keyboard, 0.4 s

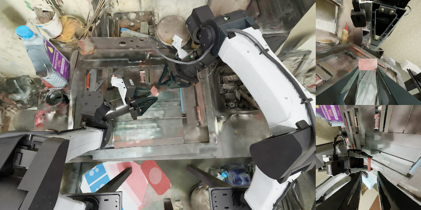R 29 450 191, -64 73 -21, 75 67 3, 35. L -16 496 168, 91 8 40, 39 -41 -82, 37. Camera 605, 1 97 26, 100 -1 0

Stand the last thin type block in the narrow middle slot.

R> r1 x1 L> x37
